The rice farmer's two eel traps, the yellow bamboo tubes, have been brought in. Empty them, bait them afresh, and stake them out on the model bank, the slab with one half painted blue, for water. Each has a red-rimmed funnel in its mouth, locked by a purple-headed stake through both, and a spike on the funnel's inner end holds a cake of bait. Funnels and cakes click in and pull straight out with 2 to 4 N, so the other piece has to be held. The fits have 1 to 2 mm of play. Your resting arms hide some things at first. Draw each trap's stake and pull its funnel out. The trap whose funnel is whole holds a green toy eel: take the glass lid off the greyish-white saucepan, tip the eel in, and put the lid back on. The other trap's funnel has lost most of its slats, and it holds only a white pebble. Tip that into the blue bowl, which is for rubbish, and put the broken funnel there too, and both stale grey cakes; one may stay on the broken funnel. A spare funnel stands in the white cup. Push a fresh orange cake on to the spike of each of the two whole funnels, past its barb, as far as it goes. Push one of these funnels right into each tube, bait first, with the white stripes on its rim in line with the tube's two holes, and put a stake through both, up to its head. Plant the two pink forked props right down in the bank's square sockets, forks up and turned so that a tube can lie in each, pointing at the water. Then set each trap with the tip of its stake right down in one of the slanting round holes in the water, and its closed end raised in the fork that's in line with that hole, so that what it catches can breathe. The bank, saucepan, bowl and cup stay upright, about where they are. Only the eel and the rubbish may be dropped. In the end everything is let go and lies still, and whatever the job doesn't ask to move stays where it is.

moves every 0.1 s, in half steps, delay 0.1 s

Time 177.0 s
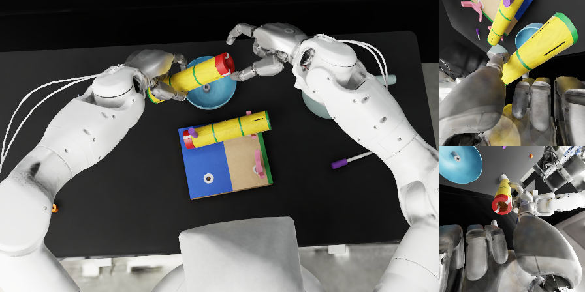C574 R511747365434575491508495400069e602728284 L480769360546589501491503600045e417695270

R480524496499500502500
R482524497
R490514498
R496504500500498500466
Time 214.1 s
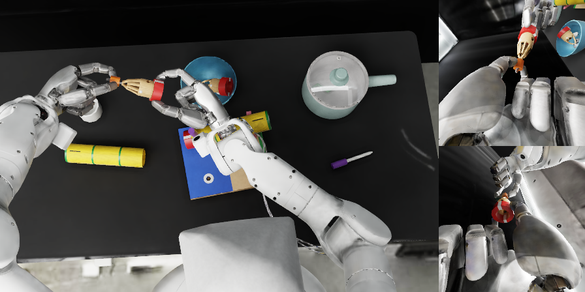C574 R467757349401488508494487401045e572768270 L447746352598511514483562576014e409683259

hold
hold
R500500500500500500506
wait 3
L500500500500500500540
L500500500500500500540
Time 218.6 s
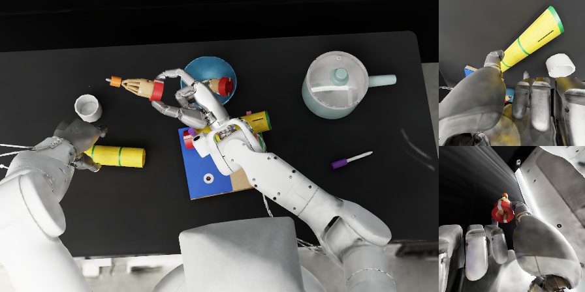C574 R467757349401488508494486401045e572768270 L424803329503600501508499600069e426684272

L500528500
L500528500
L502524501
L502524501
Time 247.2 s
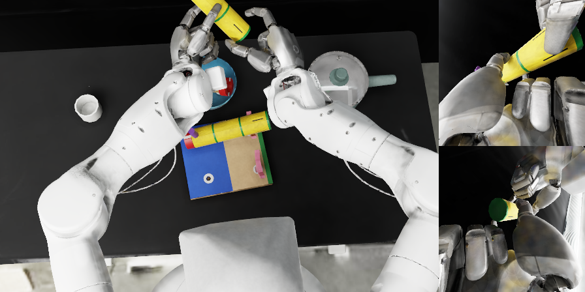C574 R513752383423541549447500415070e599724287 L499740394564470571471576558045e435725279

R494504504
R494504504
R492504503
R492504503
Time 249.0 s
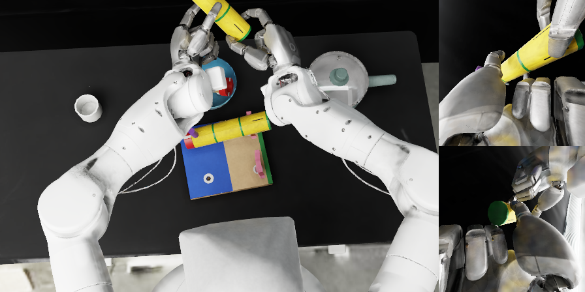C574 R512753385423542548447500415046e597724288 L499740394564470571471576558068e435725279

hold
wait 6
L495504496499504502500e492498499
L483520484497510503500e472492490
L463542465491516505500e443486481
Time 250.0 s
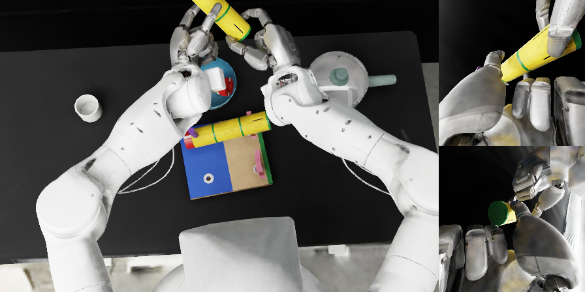C574 R512753385423542548447500415046e597724288 L498742392567472568472576559069e430724277

L442566441484522506500e421480467
L423588418478526506500e405474452
L408604393471526501500e400472437
L400610365463524495500e400470424
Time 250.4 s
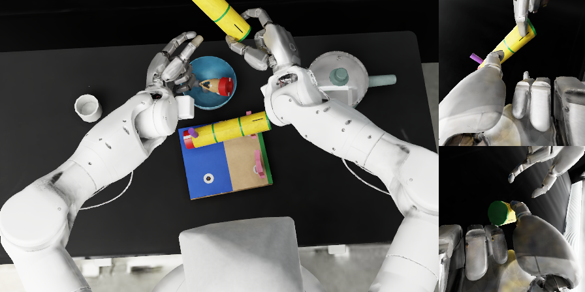C574 R512753384423542548447500415046e597724288 L487757378579482559479583553069e416720270

L402606345459522489500e405470411
L412590336459516485500e417474407
L430568339461512479500e432478407
L450544358468508478500e449482418
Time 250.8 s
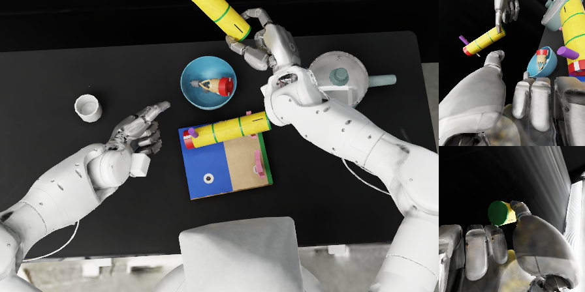C574 R512753384423542548447500415046e597724288 L468780340587490549497597524069e397714251

L469526392475504481500e466488436
L483510437486502488500e482494460
L492504477496500494500e494498484
L500500496
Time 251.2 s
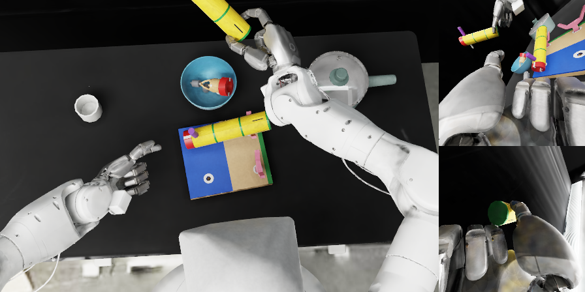C574 R512753384423542548447500415046e597724288 L464783324587487548507599513069e391712241

L500502500
hold
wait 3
R497504497e500502500
R492512488494494498500e503506497
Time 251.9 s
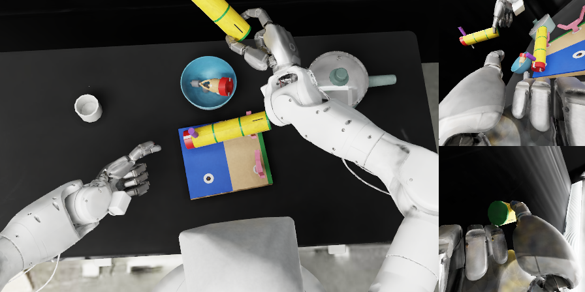C574 R512753384423542548448500415046e597725287 L464783324586487549507599513069e391712240

R487524475491488496500e509512493
R483532463487484495500e513520490
R479542452483480493500e517526485
R481546442482476491500e518528482
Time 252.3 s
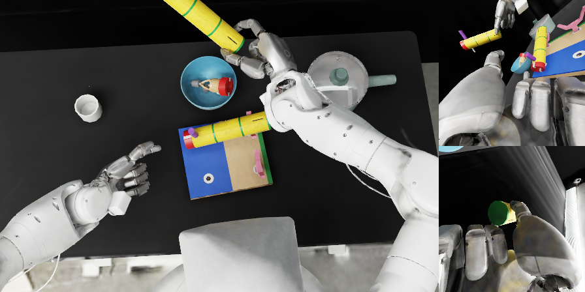C574 R507759377419549534458494409046e599728285 L464783324586487549507599513069e391712240

R485550431481472488500e523530477
R490550424482470486500e524532473
R499550419481470483500e525534471
R507550416482470480500e526532468
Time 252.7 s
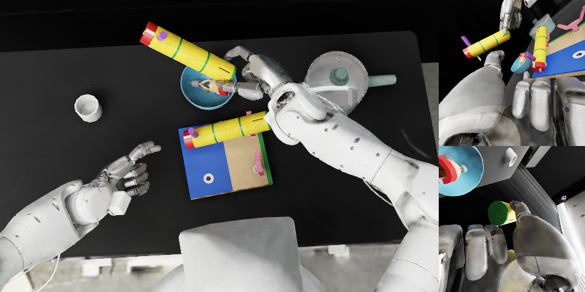C574 R505769360421560508479484404046e604735280 L464783324586487549507599513069e391712240

R518548414485470479500e527530466
R529546415486470477500e529528462
R541546417487472473500e529524462
R547542422488474471500e526520463
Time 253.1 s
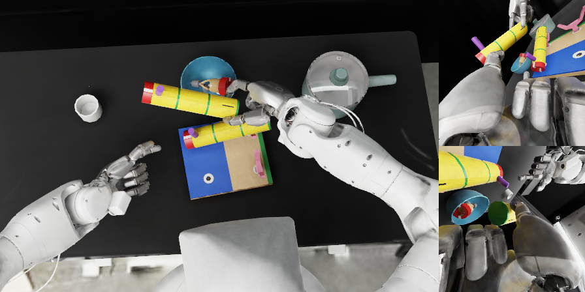C574 R510779342434573484497477403046e610741273 L464783324586487549507599513069e391712240

R554540427491476470500e523518464
R559536436491478470500e523514464
R560532443493480471500e520510467
R557526450494484472500e519508471
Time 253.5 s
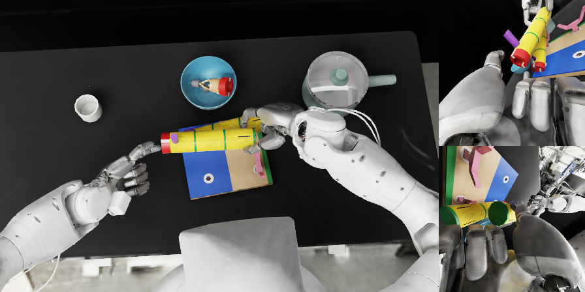C574 R522786328456584469508470405046e615744266 L464783324586487549507599513069e391712240

R554522458495486476500e517506475
R546516467497488481500e514504478
R536512476497492486500e511502485
R521508487498496490500e506500492
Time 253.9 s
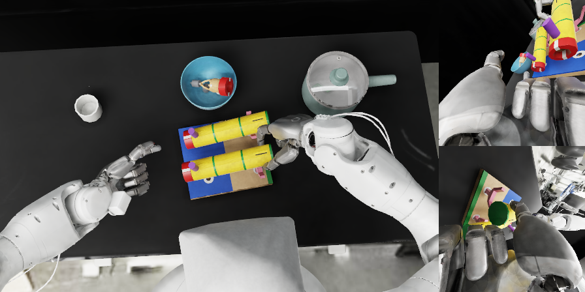C574 R532789321471589464512466407046e617745261 L464783324586487549507599513069e391712240

R509504495e502500496
hold
hold
hold
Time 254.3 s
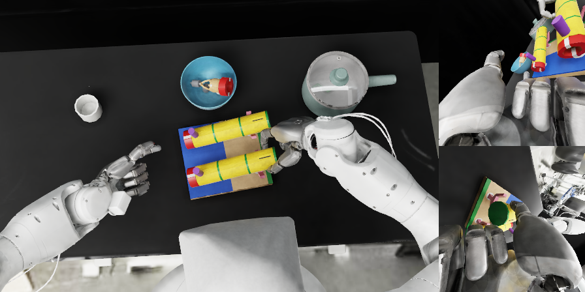C574 R533790320473589463511465407046e618745260 L464783324586487549507599513069e391712240

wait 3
R502506501499502502500
R502512501
R502514501
R502514501498500504500
R502510501
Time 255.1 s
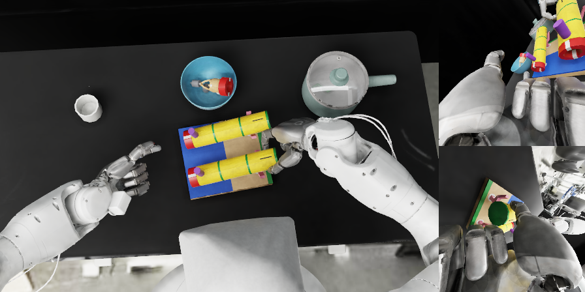C574 R533792321472589463511465407046e618745260 L464783324586487549507599513069e391712240

R502508501
R500508500
R500508500
R500508500e504492502
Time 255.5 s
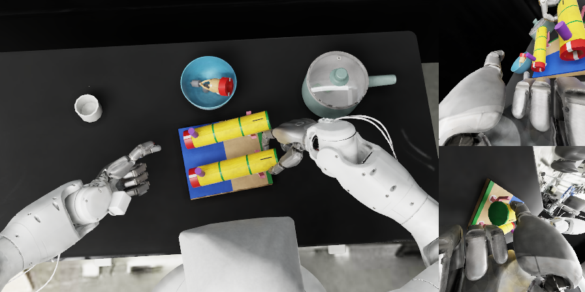C574 R534794321471588463511465407046e618745260 L464783324586487549507599513069e391712240

R502508501e504492502
R502506501
R500504500
R500506500
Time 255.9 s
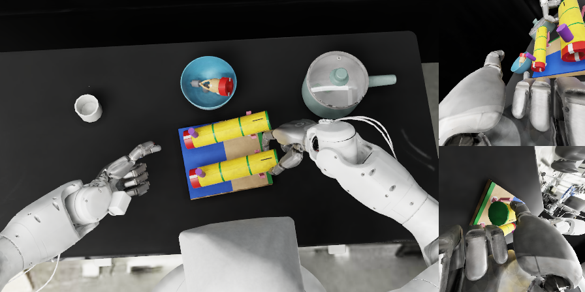C574 R534795321471588463511464407046e618745260 L464783324586487549507599513069e391712240

R502508501
R502506501
R500506500
R500508500
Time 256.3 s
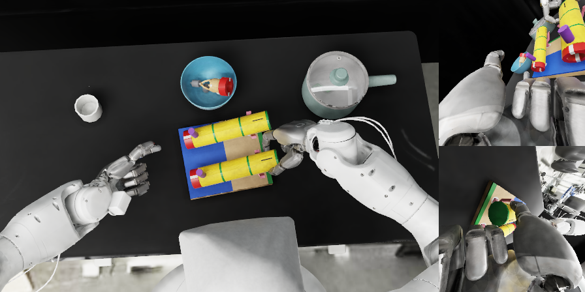C574 R534797321471588463511465407046e618745260 L464783324586487549507599513069e391712240

R500508500
R502508501
R502508501
R500506500
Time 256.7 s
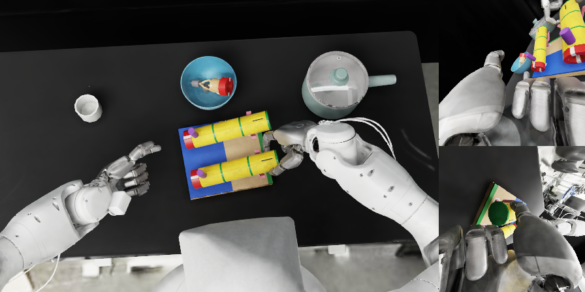C574 R535798321471588463512465407046e618745259 L464783324586487549507599513069e391712240

hold
hold
hold
hold
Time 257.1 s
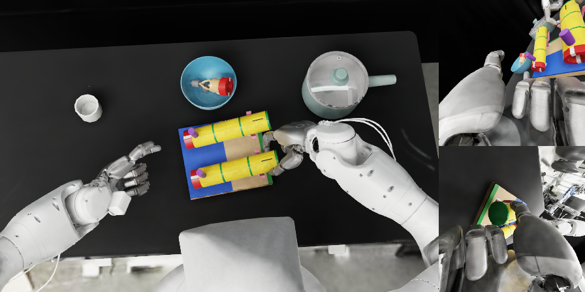C574 R535798321471588463512465407046e618745259 L464783324586487549507599513069e391712240

R500502500500500500526
R500502500500500500526
R500500500500500500514
hold
